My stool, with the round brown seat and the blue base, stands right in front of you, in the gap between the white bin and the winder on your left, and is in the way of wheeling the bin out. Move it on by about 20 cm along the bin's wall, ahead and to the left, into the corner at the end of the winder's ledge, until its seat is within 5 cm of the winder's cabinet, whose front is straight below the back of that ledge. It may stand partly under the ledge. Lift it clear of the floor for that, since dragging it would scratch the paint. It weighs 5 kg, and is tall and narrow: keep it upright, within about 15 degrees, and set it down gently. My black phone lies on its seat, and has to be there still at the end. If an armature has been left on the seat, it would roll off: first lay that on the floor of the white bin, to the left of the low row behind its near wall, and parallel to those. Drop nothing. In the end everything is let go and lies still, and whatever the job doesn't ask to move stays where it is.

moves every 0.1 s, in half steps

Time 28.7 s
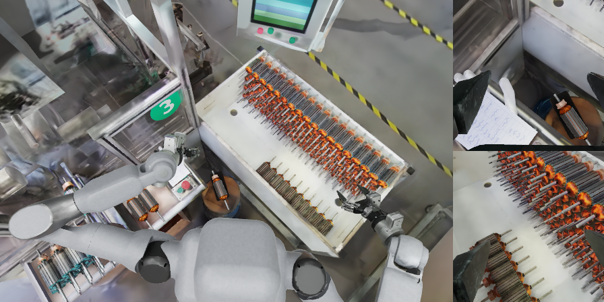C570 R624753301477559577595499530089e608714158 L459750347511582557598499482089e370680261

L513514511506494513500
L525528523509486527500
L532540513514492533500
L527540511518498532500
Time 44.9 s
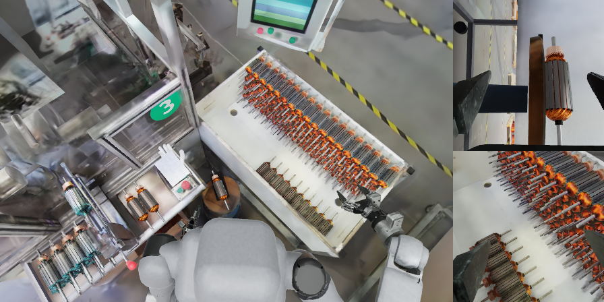C570 R624753301477559577595499530089e608715158 L463860295533501594499400501089e441775194

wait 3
R496500502e500502502
R485502510503498506500e504506504
R468502520505496511500e509514509
R455502529506494515500e514522517
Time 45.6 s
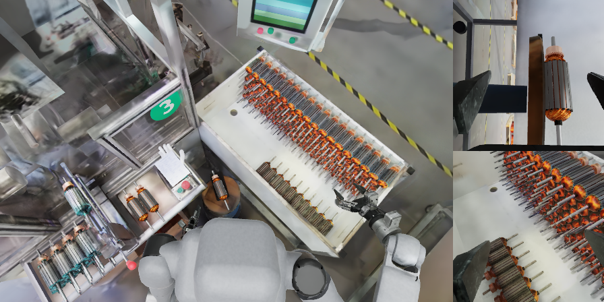C570 R620754303472556578595503531089e609716160 L464860296533501594499400501089e441775194

R440500537506492521500e519530522
R421498545509490525500e521534528
R407496549509488529500e524538534
R393492552508484533500e529542541
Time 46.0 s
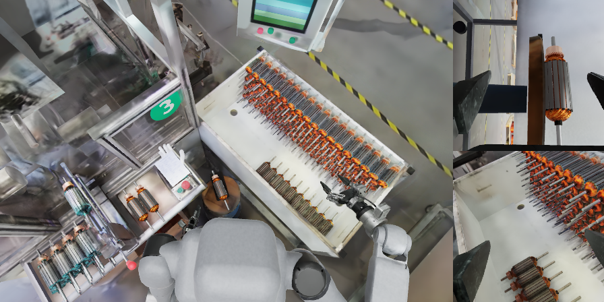C570 R604753312457545579590519538089e614723165 L464860296533501594499400501089e441775194

R385486551508482535500e532544549
R375480550506482538500e532544553
R366474545504480540500e535542558
R359470538503476540500e538538566
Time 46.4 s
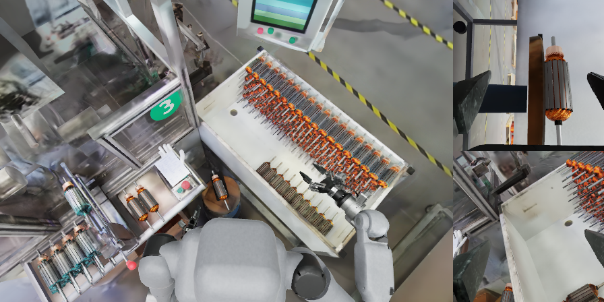C570 R579748321437527573576541550089e620731176 L464860296533501594499400501089e441775194

R358468528498474538500e538534570
R357466520494474537500e539530576
R356466510492472535500e537522578
R359470498488470534500e537514582
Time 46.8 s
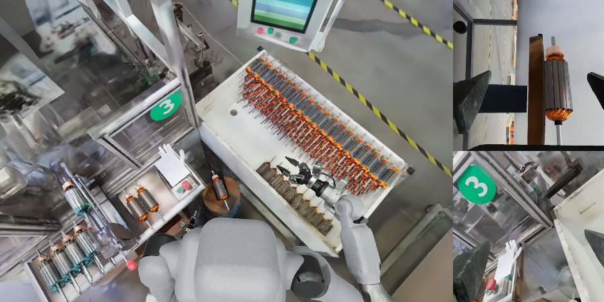C570 R551741324420510560552562559089e627736190 L464860296533501594499400501089e441775194

R366474489483470530500e537506582
R375482480481470524500e535498581
R382490471476472521500e535488579
R393498464472474517500e533480575
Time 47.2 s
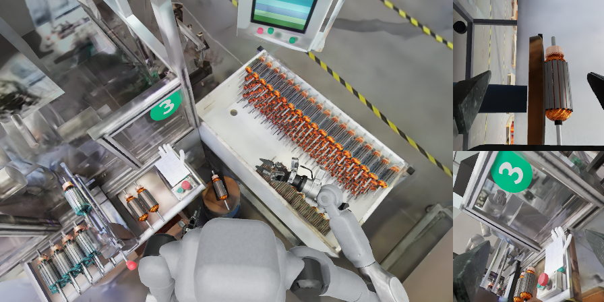C570 R527737320409502542528579555089e634735206 L464860296533501594499400501089e441775194

R405508456471474511500e530472571
R420518455469476508500e528464567
R435526455466480504500e527458561
R448534453464482500500e524454552
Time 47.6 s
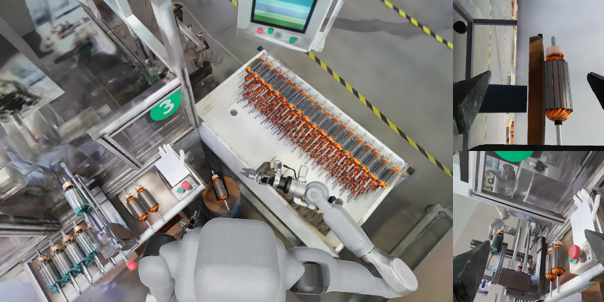C570 R514739313405504529516590540089e639729218 L464860296533501594499400501089e441775194

R461540454464486498500e521450546
R473546457463490496500e518446538
R485550459463492494500e515444528
R498550462463496492500e512446521
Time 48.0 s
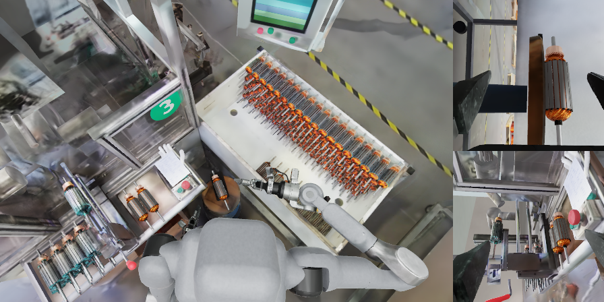C570 R508748304403512520515598512089e643718226 L464860296533501594499400501089e441775194

R506550467463500490500e512446513
R513546468465500492500e509448507
R517544472469502491500e506452503
R521542475471506491500e506454495
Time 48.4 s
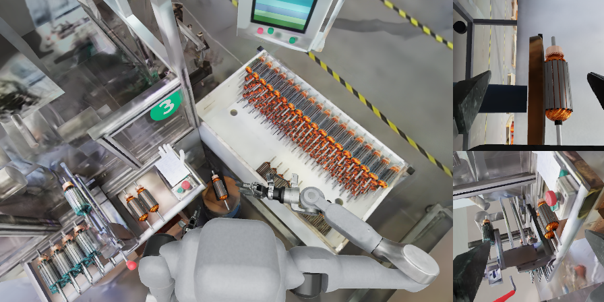C570 R510757298404522517520597487089e645709227 L464860296533501594499400501089e441775194

R524536477471508493500e503458492
R524532481473508495500e503464490
R524526483477506497500e501470490
R521522486481506496500e501474490
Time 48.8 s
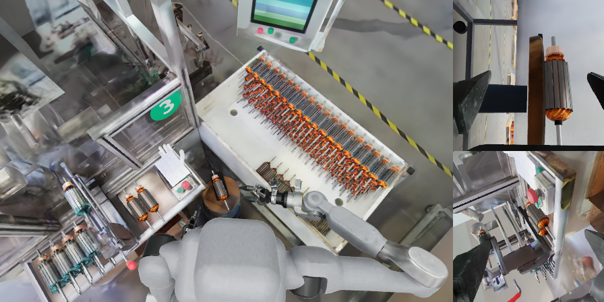C570 R515762295406528517521592468089e645702225 L464860296533501594499400501089e441775194

R519518490483506496500e501478490
R515514490488506497500e499482490
R511510493492504499500e499486492
R506506495494502501500e500492496
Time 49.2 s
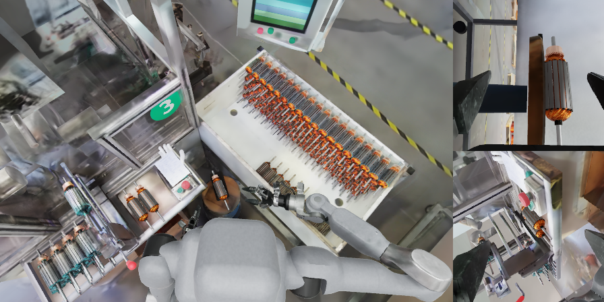C570 R517765294406530518521589460089e645699224 L464860296533501594499400501089e441775194

R502502496e500496498
R502504498
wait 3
R500508500e500504502
R492522501500496496500e499520512
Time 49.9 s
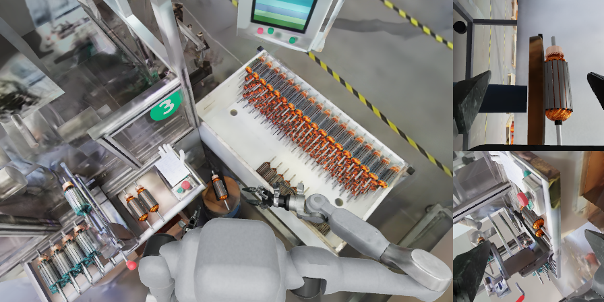C570 R517766293407531518522589459089e645700225 L464860296533501594499400501089e441775194

R478544502501492492500e499546530
R462562504503486488500e496568551
R448578502502480484500e490582574
R438592503506474479500e479590595
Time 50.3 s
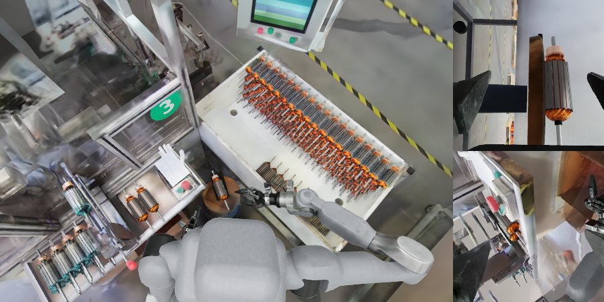C570 R510781292409542507537586464089e644713236 L464860296533501594499400501089e441775194

R430604502507470475500e467588614
R428612500511466469500e451578632
R434616501516460462500e436562646
R445616508519458458500e421542654
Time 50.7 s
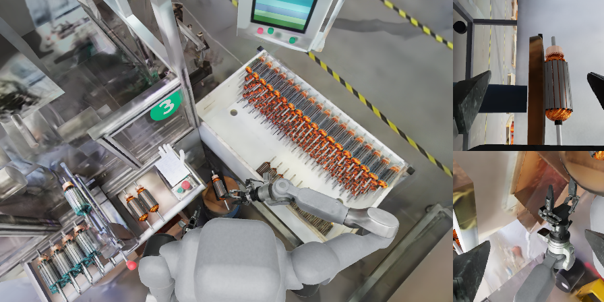C570 R499806292424564490564575483089e633727261 L464860296533501594499400501089e441775194

R460612523525458453500e407520655
R478602539531460450500e398498648
R494586557535462450500e394480635
R508568570537466450500e394468617
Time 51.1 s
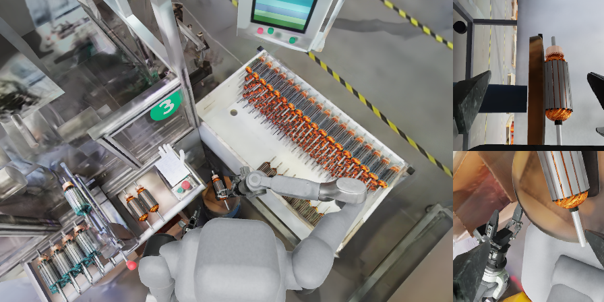C570 R497827300455589490587546517089e615727288 L464860296533501594499400501089e441775194

R515548577535470456500e402462596
R515530575532476464500e416460574
R513516565527484473500e435466552
R506506540516490484500e459478531
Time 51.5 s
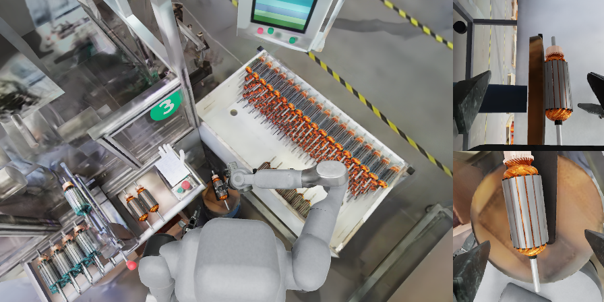C570 R500834313477597504591520537089e600721302 L464860296533501594499400501089e441775194

R502502518505496493500e481490512
R501500508
hold
hold
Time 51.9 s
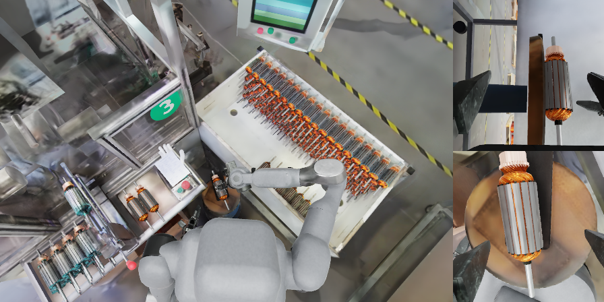C570 R501834314479598505591517538089e598721303 L464860296533501594499400501089e441775194

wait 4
R482518502
R466536506
R458548503500500500493
R458550503500500500493
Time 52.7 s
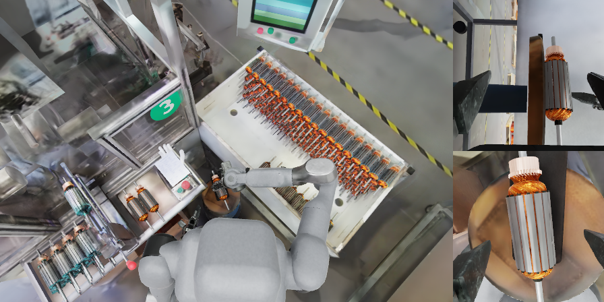C570 R494840316479598506591517538086e592725305 L464860296533501594499400501089e441775194

R476562499500500500489
R492572497498500500492
R503560492498500500495
R501530494500500500473
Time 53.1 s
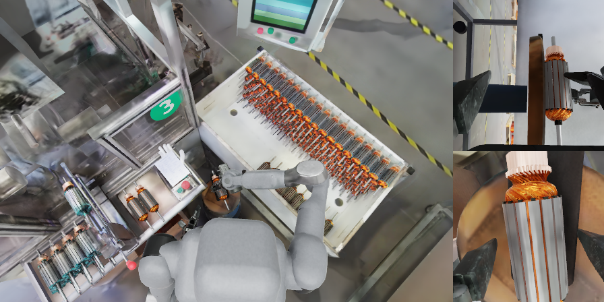C570 R492851316479598506591517538074e587731305 L464860296533501594499400501089e441775194

R500508496500500500475
R498502498500500500481
R500502498500500500494
hold
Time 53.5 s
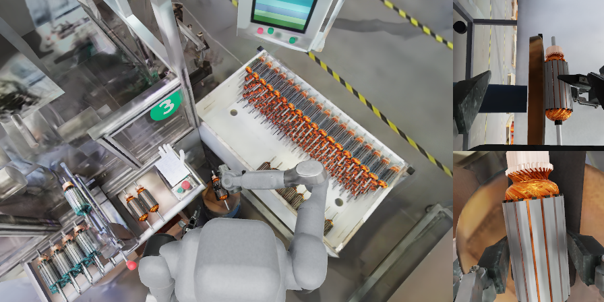C570 R492852316479598506591517538052e586731305 L464860296533501594499400501089e441775194

hold
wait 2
R500500500498500500482
R500500500498500500482
R500500500500500500483
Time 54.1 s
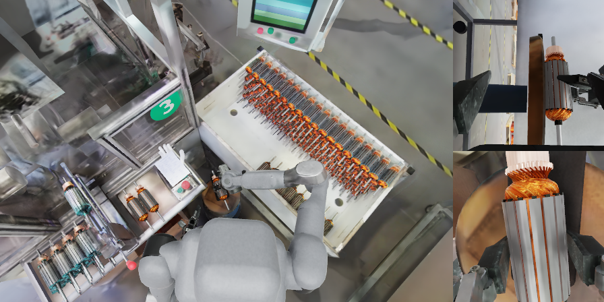C570 R492852316479598505591517538052e586731305 L464860296533501594499400501089e441775194

hold
hold
R502484500
R504468500
R518434496
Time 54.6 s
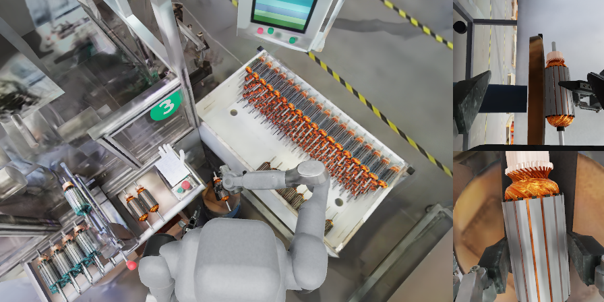C570 R495850314481598504591516538052e589729304 L464860296533501594499400501089e441775194

R522404498
R528388499
R528388497
R528388497
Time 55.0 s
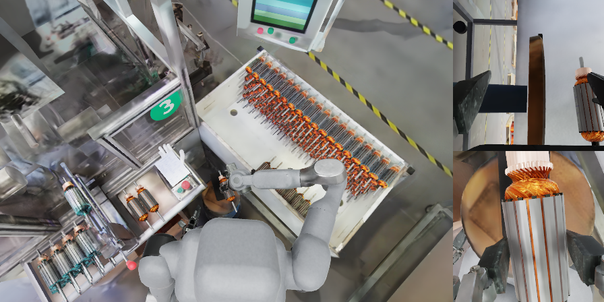C570 R503832311481598504591516537052e600718303 L464860296533501594499400501089e441775194

R526388497
R524388499
R524388501504498504490
R524390501504498504490
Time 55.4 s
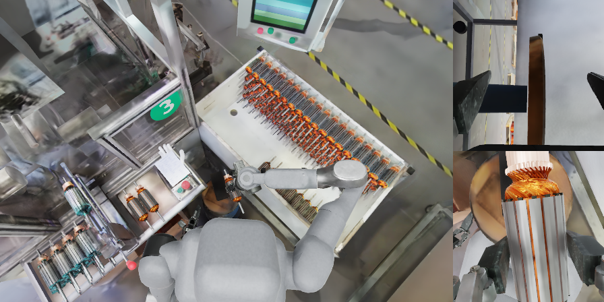C570 R510815308481598503591516538052e609708299 L464860296533501594499400501089e441775194

R523390503504500504490
R521390504504500504490
R521390504506498503490
R521390506506498503490
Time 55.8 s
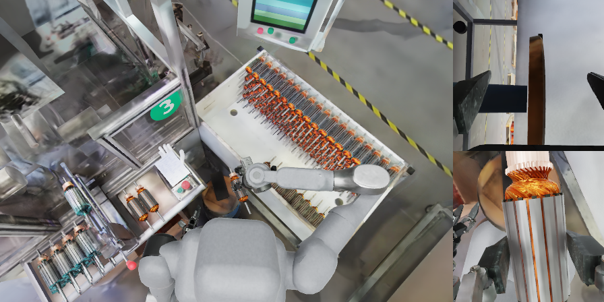C570 R517794305481598502591517538052e618696292 L464860296533501594499400501089e441775194

R521392506506500503490e533424458
R509428511506500503490e519446474
R502466514508500503490
R497490506
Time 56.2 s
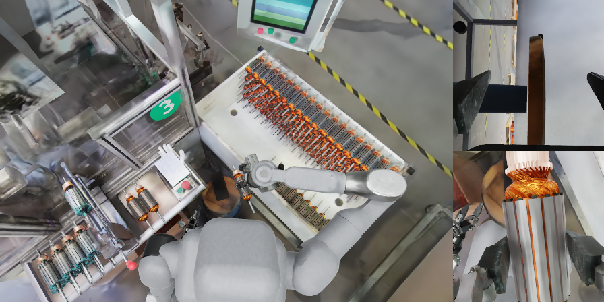C570 R520784306480598505591517538052e622688288 L464860296533501594499400501089e441775194

R494492503
R493490505
R493490507
R495492507
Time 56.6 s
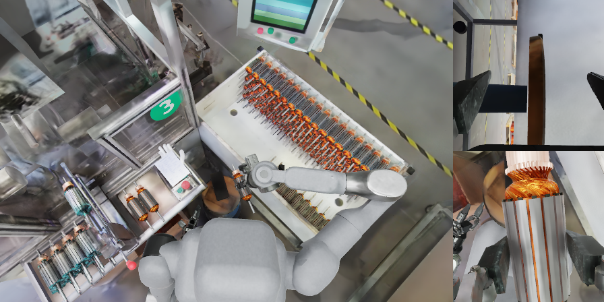C570 R519784306480598505591517538052e622688288 L464860296533501594499400501089e441775194

R496494504
R498496502
hold
hold
